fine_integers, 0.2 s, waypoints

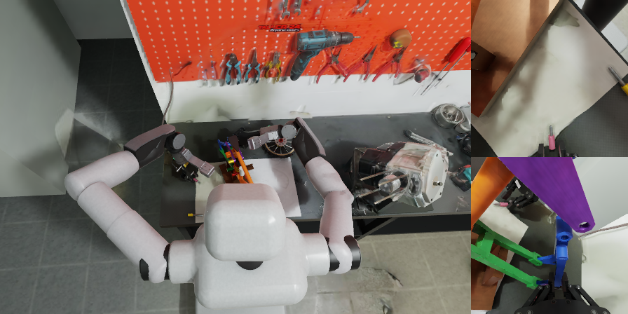R 531 24 95, 10 91 -40, 75 20 63, 10. L 395 188 25, -14 -19 -97, -80 60 0, 23. Camera -117 42 1152, 47 -3 -88, -5 -100 1
53058,2393,9461,-10429,-21131,-14491,985,39547,18762,2492,13105,-26201,1606,2257

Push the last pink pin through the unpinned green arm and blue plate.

53067,2379,9469,-10413,-21134,-14503,0,39447,18711,1784,13137,-26170,1590,2394
